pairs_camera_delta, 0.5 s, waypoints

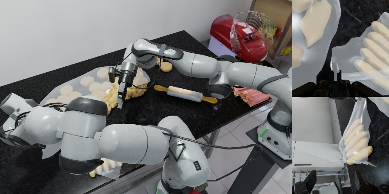R -132 41 1203, -21 91 -36, -5 35 93, 70. L -384 216 1190, 50 59 64, 77 4 -64, 9. Camera 1057, 0 -70 -72

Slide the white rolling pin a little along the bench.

R: rotation rx=+0.0 ry=+0.1 rz=+0.1 grip=-1 | L: position x=+0 y=+0 z=+1 rotation rx=-0.1 ry=+0.0 rz=+0.0 grip=+14
